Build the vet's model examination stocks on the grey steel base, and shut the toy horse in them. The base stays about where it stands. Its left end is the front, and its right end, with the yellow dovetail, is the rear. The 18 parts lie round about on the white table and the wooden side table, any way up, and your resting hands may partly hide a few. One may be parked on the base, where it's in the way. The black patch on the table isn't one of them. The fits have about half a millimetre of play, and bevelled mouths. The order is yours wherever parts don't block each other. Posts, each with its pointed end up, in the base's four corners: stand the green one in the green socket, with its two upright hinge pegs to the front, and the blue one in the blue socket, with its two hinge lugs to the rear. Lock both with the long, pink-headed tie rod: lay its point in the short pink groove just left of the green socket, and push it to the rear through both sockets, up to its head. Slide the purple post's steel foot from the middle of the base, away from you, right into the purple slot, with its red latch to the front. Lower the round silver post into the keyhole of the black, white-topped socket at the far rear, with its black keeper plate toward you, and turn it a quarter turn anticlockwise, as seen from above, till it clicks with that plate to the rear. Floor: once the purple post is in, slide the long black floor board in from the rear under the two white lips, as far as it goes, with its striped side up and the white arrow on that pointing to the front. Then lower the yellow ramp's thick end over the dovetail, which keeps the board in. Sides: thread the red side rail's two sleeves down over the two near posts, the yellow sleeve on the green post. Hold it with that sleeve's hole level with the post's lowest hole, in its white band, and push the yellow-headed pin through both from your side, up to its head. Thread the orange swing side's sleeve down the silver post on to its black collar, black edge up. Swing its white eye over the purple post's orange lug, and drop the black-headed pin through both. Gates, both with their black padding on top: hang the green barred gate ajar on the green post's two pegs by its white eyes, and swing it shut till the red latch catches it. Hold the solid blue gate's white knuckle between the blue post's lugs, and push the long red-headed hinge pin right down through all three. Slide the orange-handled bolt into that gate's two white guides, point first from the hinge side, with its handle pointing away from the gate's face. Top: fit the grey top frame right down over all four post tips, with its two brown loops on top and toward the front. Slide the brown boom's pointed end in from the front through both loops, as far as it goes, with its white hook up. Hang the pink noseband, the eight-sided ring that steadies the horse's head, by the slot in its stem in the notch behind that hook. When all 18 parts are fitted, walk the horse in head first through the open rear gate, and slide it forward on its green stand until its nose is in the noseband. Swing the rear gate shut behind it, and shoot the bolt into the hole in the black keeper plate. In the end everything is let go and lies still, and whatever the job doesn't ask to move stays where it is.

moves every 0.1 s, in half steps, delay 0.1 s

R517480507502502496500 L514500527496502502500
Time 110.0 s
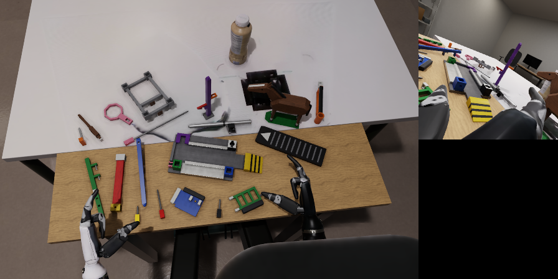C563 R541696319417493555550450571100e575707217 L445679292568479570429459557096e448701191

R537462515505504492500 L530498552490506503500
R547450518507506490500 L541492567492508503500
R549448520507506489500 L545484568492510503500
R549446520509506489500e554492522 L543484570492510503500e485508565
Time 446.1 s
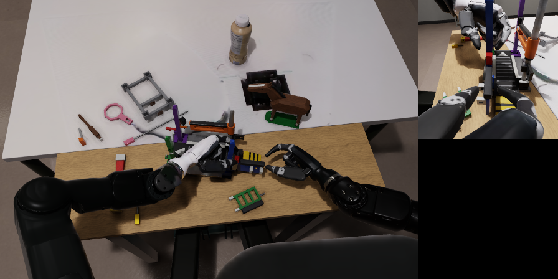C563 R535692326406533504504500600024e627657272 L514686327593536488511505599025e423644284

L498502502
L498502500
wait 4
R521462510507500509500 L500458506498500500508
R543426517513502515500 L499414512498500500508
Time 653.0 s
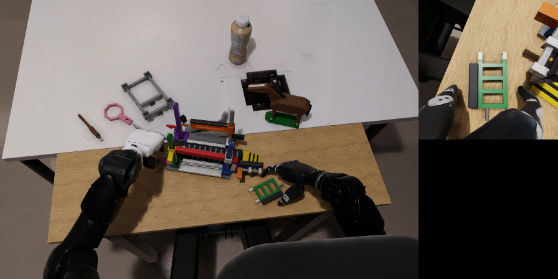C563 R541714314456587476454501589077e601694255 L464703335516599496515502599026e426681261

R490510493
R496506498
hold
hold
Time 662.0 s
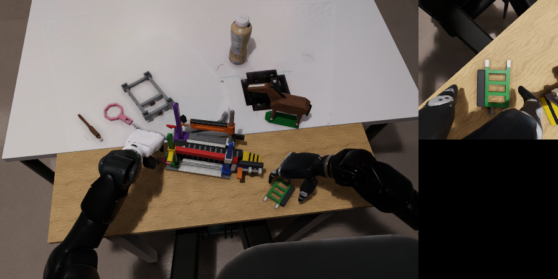C563 R550705311495597478416508554077e621666273 L464703335516599496515502599027e426681261

R496504500527498486495
R494512498521500492500
R494518496512500497500
R496522496510500497500
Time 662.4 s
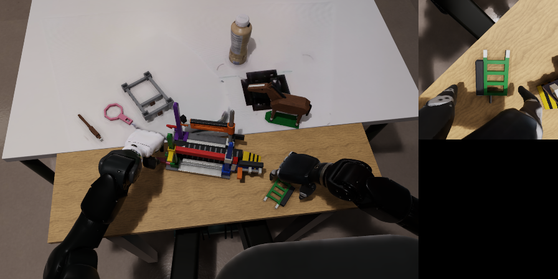C563 R550706312501600492417505556077e621666272 L464703335516599496515502599027e426681261

R496522498510500497500
R492520495510500499500
R494514496506500498500e489530485
R494510494e491524489
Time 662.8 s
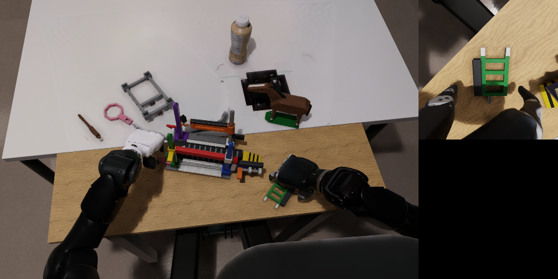C563 R550709313503600498418504557077e621669270 L464703335516599496515502599027e426681261

R492506493
R496504496
hold
hold
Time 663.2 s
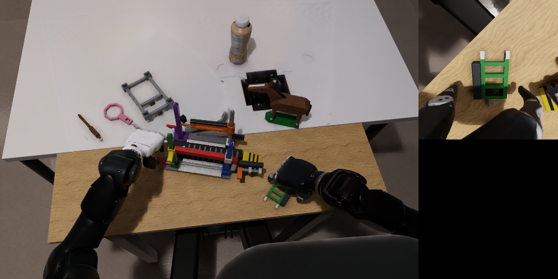C563 R549709312503600498418504556077e620671269 L464703335516599496515502599027e426681261

hold
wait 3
R500506502
R500512502
R500516500
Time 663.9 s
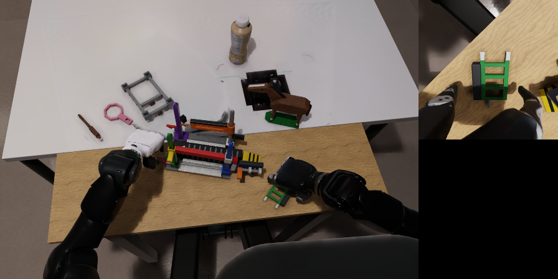C563 R549710312503600498417503556077e619672269 L464703335516599496515502599027e426681261

R500518500
R500514500e493518487
R500514500e493520487
R500516500
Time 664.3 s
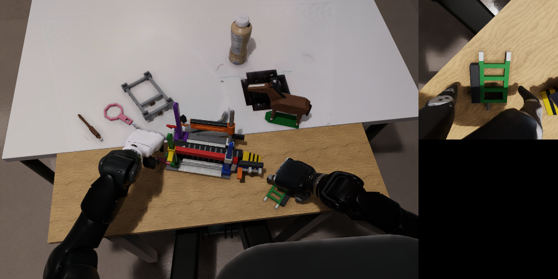C563 R549712312503600499417503556077e619673268 L464703335516599496515502599027e426681261

R502518500
R502518502
R500512500
R500508498
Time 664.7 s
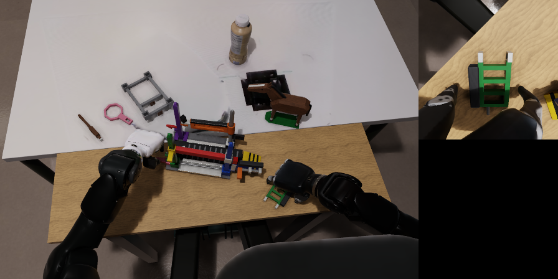C563 R549715312503600498417504556077e618675266 L464703335516599496515502599027e426681261

Re496508494
hold
hold
hold
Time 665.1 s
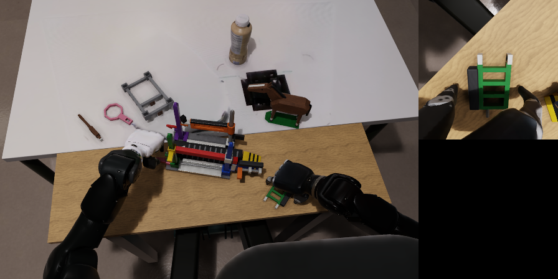C563 R549715312502600498417503556077e618676266 L464703335516599496515502599027e426681261

R502502502
R500504502
R500506500
R498506500
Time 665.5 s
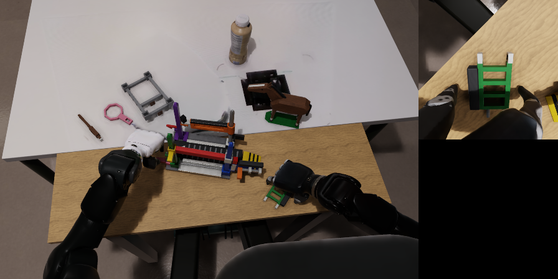C563 R549716313503600498417503556077e618676266 L464703335516599496515502599027e426681261

R500506500
R498506500
R498506500
R498506498
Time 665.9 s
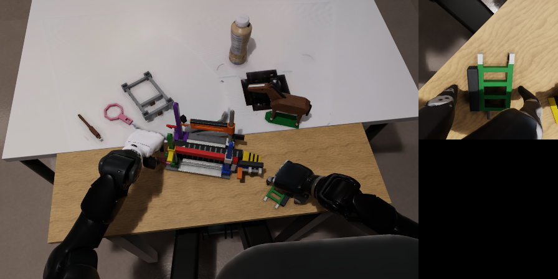C563 R549717313503600498417503556077e618677265 L464703335516599496515502599027e426681261

R500508498
R500500500
hold
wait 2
R498500500500500500460
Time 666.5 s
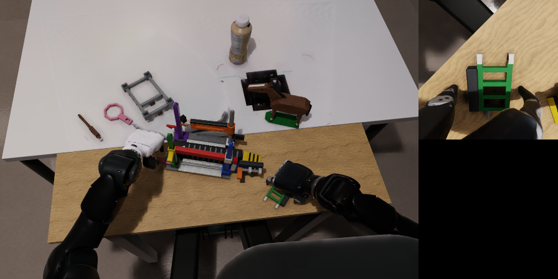C563 R549717313503600498417503556077e618677265 L464703335516599496515502599027e426681261

R498498500500500502460
R498500498500500500460
R498498500500500500460
R498484500500500500460
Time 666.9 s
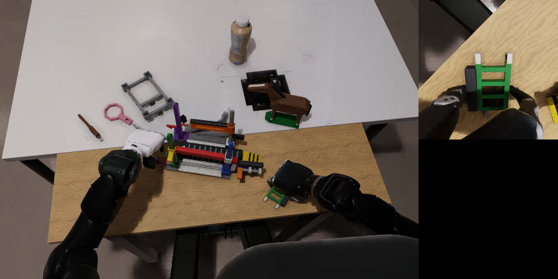C563 R549717313503600498417503556054e617676266 L464703335516599496515502599027e426681261

R498470498
R498458500
R498452506
R502468506
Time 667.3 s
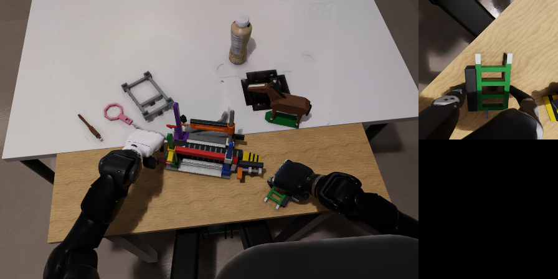C563 R549711312503600497417504556054e618675267 L464703335516599496515502599027e426681261

R500482506
R500494502
R500494502
R500494500
R500496500
hold
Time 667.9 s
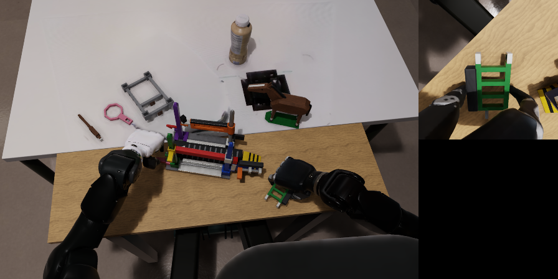C563 R549710312502600498417503556054e618674267 L464703335516599496515502599027e426681261

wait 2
R485490481497496516490
R473482460494492530490
R472480450493492536490
R474480446491494535490
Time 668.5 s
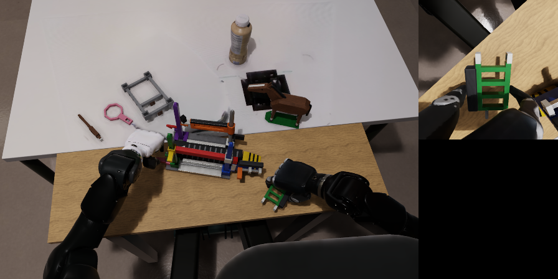C563 R543705306482598494416488552054e620676262 L464703335516599496515502599027e426681261

R474478446491496535490
R474476448491496535490e504530448
R474472452489496535490e500530450
R472470454489496535490
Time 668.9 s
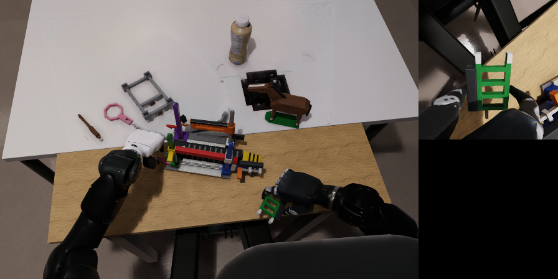C563 R538699298462592488418473551054e622679255 L464703335516599496515502599027e426681261

R471468458489496537490
R473466462489498537490
R476466468487500535490
R476462470487500537490
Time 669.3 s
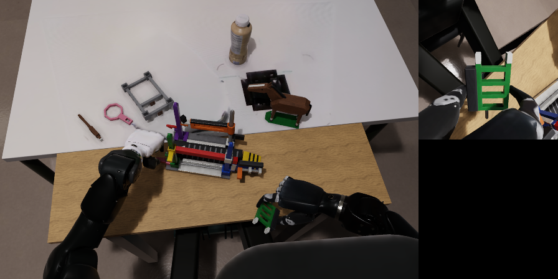C563 R532690290438576479428456553054e621684247 L464703335516599496515502599027e426681261

R478462476487500537490
R480464478485500537490
R483464485485502537490
R485464491485504535490
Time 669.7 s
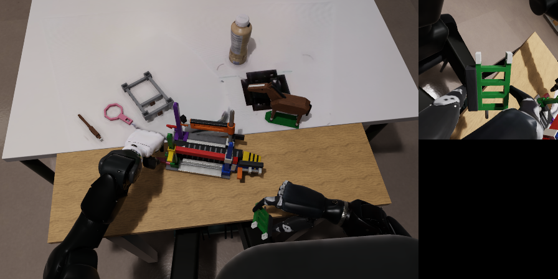C563 R528682286423558473439445557054e619687243 L464703335516599496515502599027e426681261

R486466495485504535490
R488466497485504537490
R494466504483504537490
R498466506483506535490
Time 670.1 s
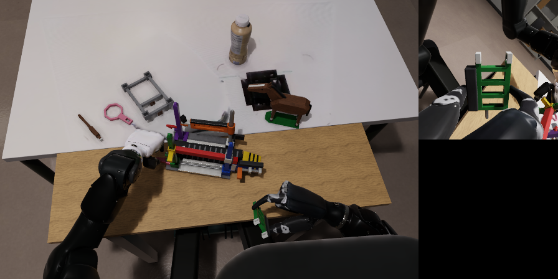C563 R526674285411535470454438564054e615692238 L464703335516599496515502599027e426681261

R501468510483508535490
R505468510481508535490
R511472513481508535490
R513472515481508535490
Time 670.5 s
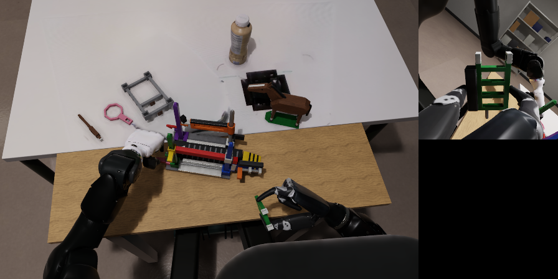C563 R527666288404506472474438574054e610696233 L464703335516599496515502599027e426681261

R517476519479510532490
R521476520479512532490e456526467
R513488513488508519490e466520475
R502500504495504508490
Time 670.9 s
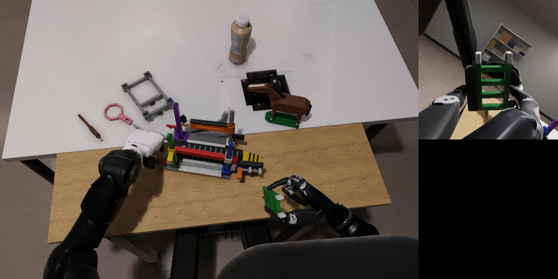C563 R530661291403488477488442581054e606699230 L464703335516599496515502599027e426681261

hold
hold
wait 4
R511494509491504513490
R523486518484508527490
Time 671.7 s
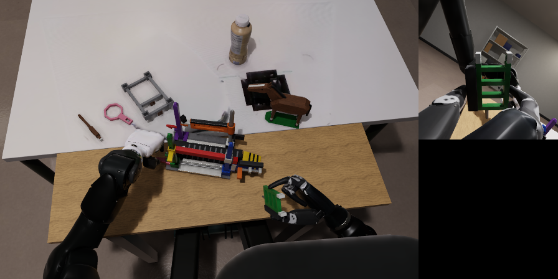C563 R531661292404481479493445583054e603700228 L464703335516599496515502599027e426681261

R530486522480510530490
R532488523478510530490
R534492525478510530490e460516471
R534498525478510528490e456516470
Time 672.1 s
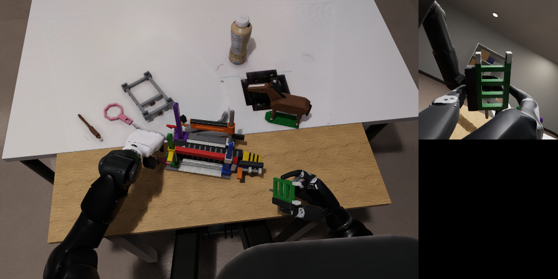C563 R537658296408461489507457590054e599702224 L464703335516599496515502599027e426681261

R536500523476510530490
R536502523476510530490
R538510523476510528490
R538512523476510528490
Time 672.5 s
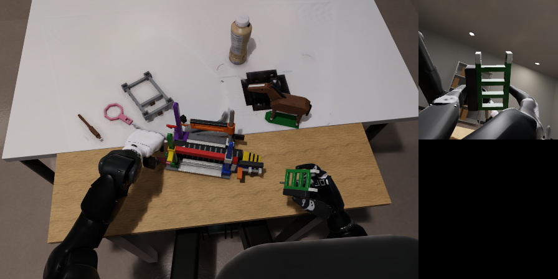C563 R546658302420441504521477595054e592704219 L464703335516599496515502599027e426681261

R538516523476512528490
R538516523476512528490
R536518523476512528490
R536520521476512528490
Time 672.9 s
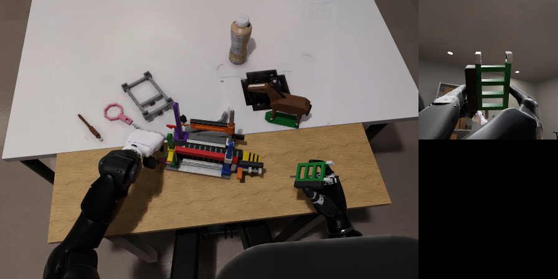C563 R553660306432429519530496595054e588705215 L464703335516599496515502599027e426681261

R535522519478512528490
R533522519478512528490
R530524520478514528490
R527526520478514528490
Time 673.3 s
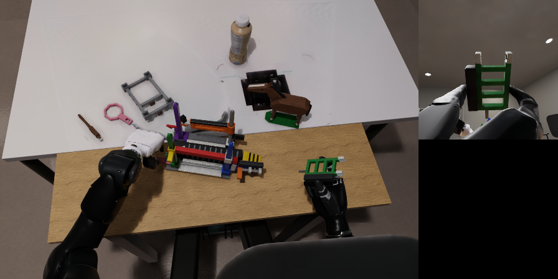C563 R561665311451422538538521590054e581706212 L464703335516599496515502599028e426681261

R525526516478514528490
R521526516478514528490
R519526514478514528490
R515526513478512528490
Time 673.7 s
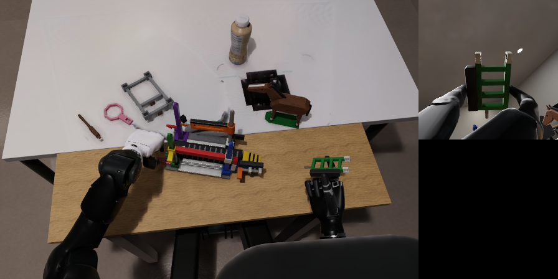C563 R566671315471422556540543581054e573707210 L464703335516599496515502599028e426681261

R511528511478512528490
R507530511478512526490
R502516504487508517490
R498512504489506515490
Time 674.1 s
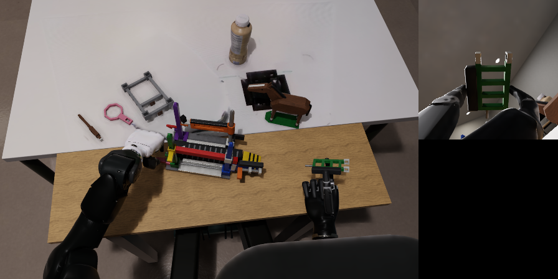C563 R568677317486427567538559571054e565707209 L464703335516599496515502599028e426681261

R500516504487508517490
R498518504487506517490e492500501
R498508502493504511490e510502503
R496504502493502508490
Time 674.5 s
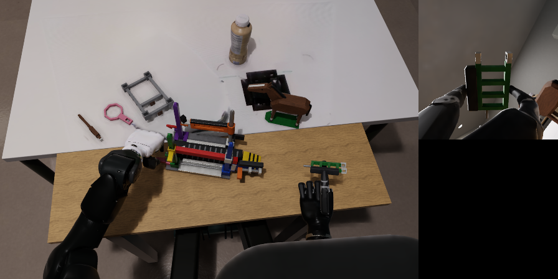C563 R568680318496432573535567565054e562706209 L464703335516599496515502599028e426681261

R496506502491502509490
R494508502491504511490
R492508503491504511490e500502506
R492506503491504511490e508502507
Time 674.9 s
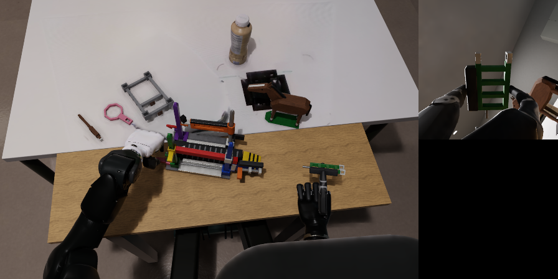C563 R567684318504439579532576557054e562706209 L464703335516599496515502599028e426681261

R494498502498500506490
R498494502
R500494502
R500496502
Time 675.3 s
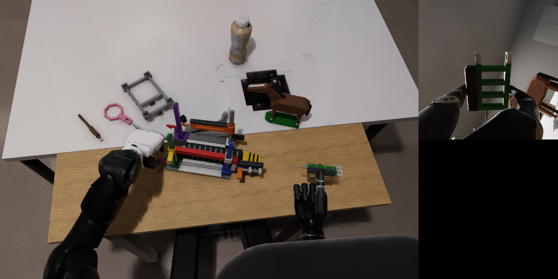C563 R567683319505439579531577557054e562707210 L464703335516599496515502599028e426681261

R500496500
R500496500
R498496500
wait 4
L494502471506506500508
L488502443514510503508
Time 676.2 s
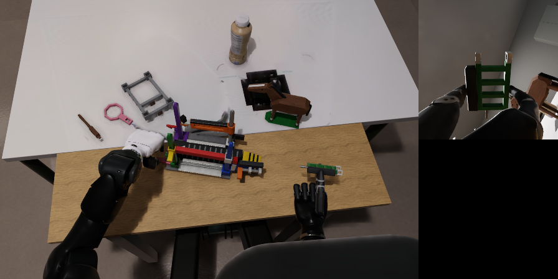C563 R567683319505439579531576557054e562707210 L464703332516599499517498598030e423683256

L480508424516512505505
L494508421514512501500
L512504423512514499500
L522500425512516499500
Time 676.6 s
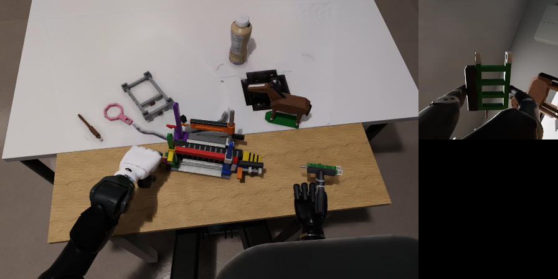C563 R567683319505439579531576557054e562707210 L464702318516598508526488596031e419686244

L537494437510514495500
L548490446511512491500e520532453
L556488452511512489500e531534460
L567484465511510485500
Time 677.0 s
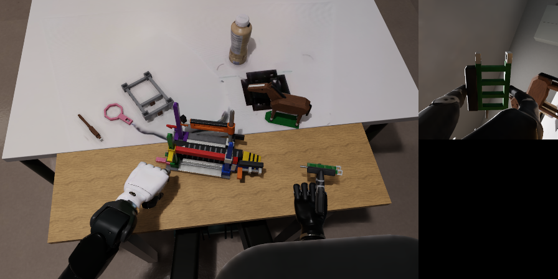C563 R567683319505439579531576557054e562707210 L471700309521597514533480592031e421690237

L572478480509508485500
L575476488509508483500
L576472498509506483500
L574472504507504483500e569530511
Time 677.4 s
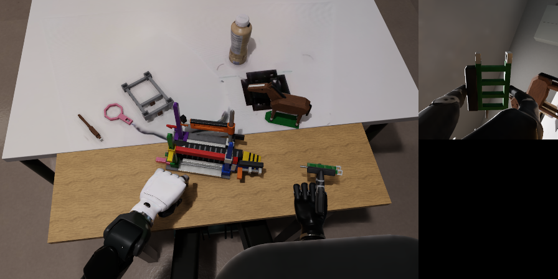C563 R567683319505439579531576557054e562707210 L486695307532593520534469589031e431696236

L576470506507506483500e575528514
L576466508507506483500
L574466508507506483500
L574466506509506483500
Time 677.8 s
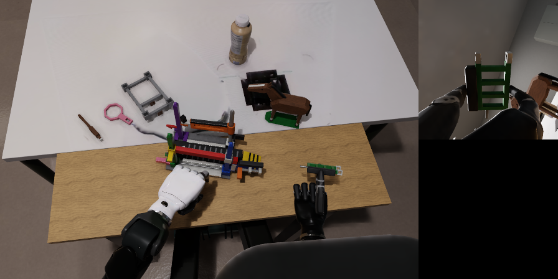C563 R567683319505439579531576557054e562707210 L499689308543587523534461586031e442700238

L574466504510508481500
L574466502508508481500e570514503
L572468502508508481500e572512502
L574468498510512477500
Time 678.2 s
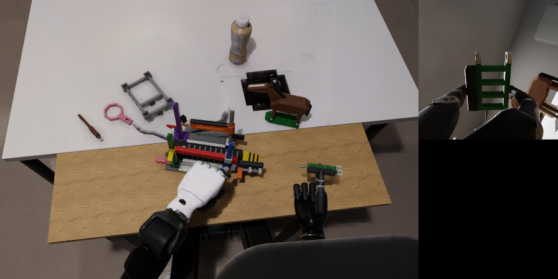C563 R567683319505439579531576557054e562707210 L511683309553581526532452582031e451702240

L573472496510514475500
L557482492506510480500
L545494493504510478500
L539502493504510472500
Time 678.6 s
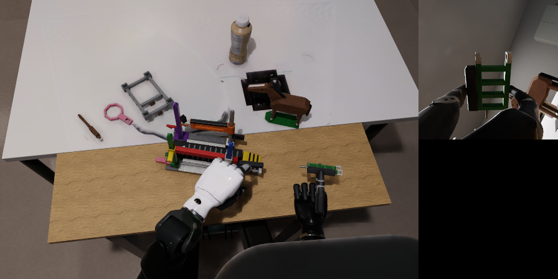C563 R567683319505439579531576557054e562707210 L522678309567569527530442576031e459703238

L534516499500508472500
L534520501496506472500
L548518508492508469500
L561516513491508465500
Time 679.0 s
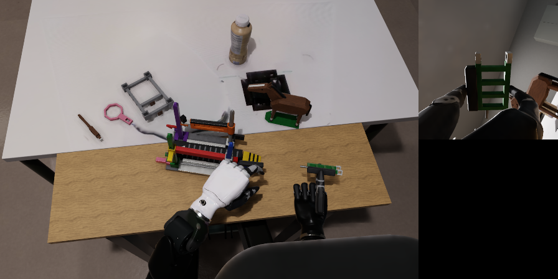C563 R567683319505439579531576557054e562707210 L529681309582553523521436574031e463704235

L571508518491508467495
L573500516490508471495e532492527
L561494511492508477500e516490531
L549494510495506486500
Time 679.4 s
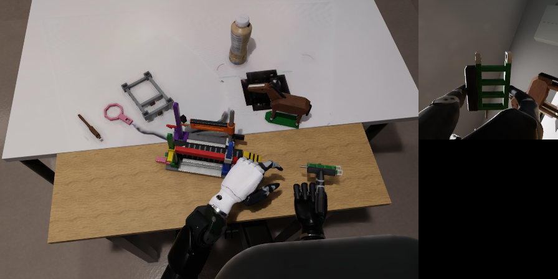C563 R567683319505439579531576557054e562707210 L542682312592536515511438577031e470704236

L539492509497504488500
L538488505497504490500
L532490502497504492500e500492526
L526490502499504492500e490492527
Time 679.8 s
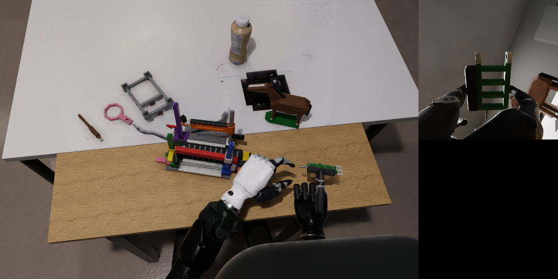C563 R567683319505439579531576557054e562707210 L548680314595528513507439579031e473702240

L520496502500504496500
L514500505
L516496503498502496500
L518494501498502494500e499494518
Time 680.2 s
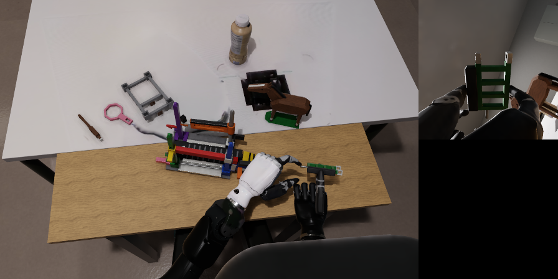C563 R567683319505439579531576557054e562707210 L551680315596527511507440580031e472701243

L518492499498502494500e492494519
L512498499
hold
hold
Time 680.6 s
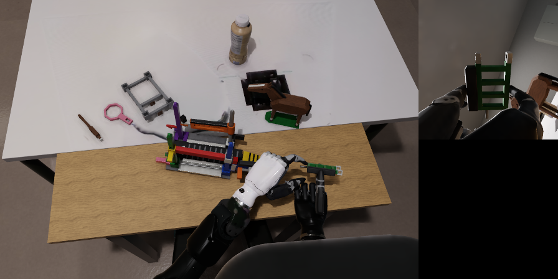C563 R567683319505439579531576557054e562707210 L554679314597524510507440580031e473700245

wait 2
L512504505
L522508506
L526506504
L520498498e501494516
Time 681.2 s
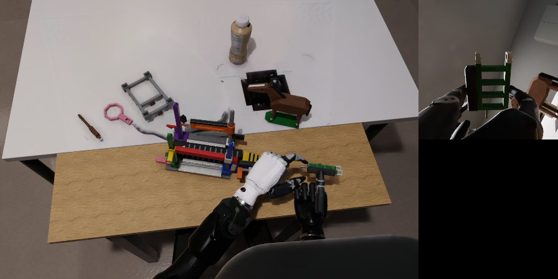C563 R567683319505439579531576557054e562707210 L556681316596524511506441580031e473700247

L516496497e497494518
L516502499
L514504503
L514502501
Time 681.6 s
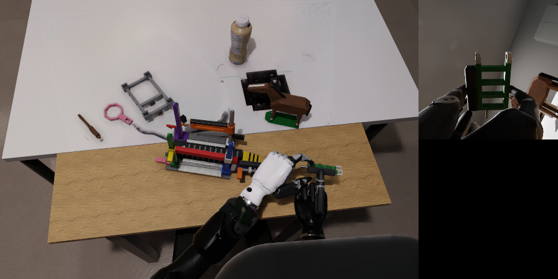C563 R567683319505439579531576557054e562707210 L558681316596524510506440580031e474699249

L516498499
L518498497e501492514
L512498497502502498471e497494514
L506498496502502500471
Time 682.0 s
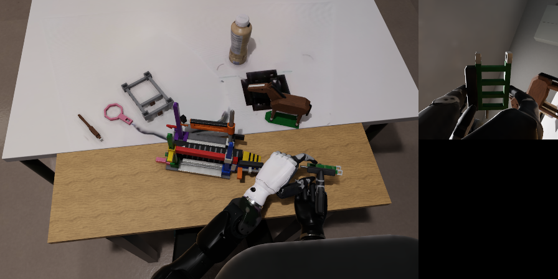C563 R567683319505439579530576557054e562707210 L561681316597523510506440580013e475698250

L500500500500500500491
L500502500500500500491
L500502500500502500491
hold
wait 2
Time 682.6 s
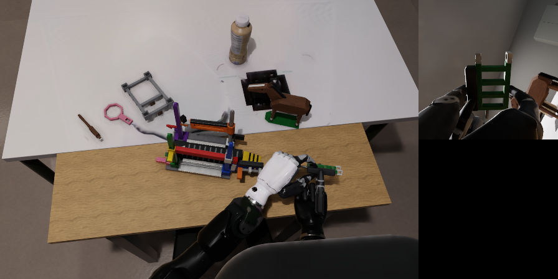C563 R567683319505439579531576557054e562707210 L561681316597523510506440580013e475698251

hold
R500500500500500500526
R500500500500500500526
R500500500500500500520
